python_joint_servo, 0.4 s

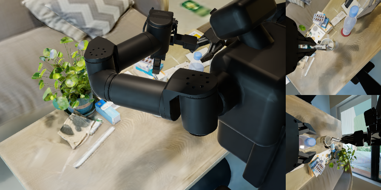R joints -21 -81 50 -105 -48 -9 45, 369 -239 213, 18 85 -50, 98 -20 0, 64. L joints -84 20 -94 -110 -14 41 -88, 392 -29 249, 7 3 -100, -64 77 -2, 13. Camera -334 710 1164, 51 -47 -71, -68 -73 0
right.servo_j([-0.375, -1.410, 0.872, -1.828, -0.840, -0.161, 0.793])
right.gripper.move(0.064)
left.servo_j([-1.467, 0.346, -1.645, -1.914, -0.245, 0.709, -1.538])
left.gripper.move(0.013)

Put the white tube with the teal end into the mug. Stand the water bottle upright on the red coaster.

right.servo_j([-0.370, -1.409, 0.868, -1.828, -0.839, -0.159, 0.793])
right.gripper.move(0.065)
left.servo_j([-1.520, 0.300, -1.698, -1.889, -0.192, 0.715, -1.506])
left.gripper.move(0.000)
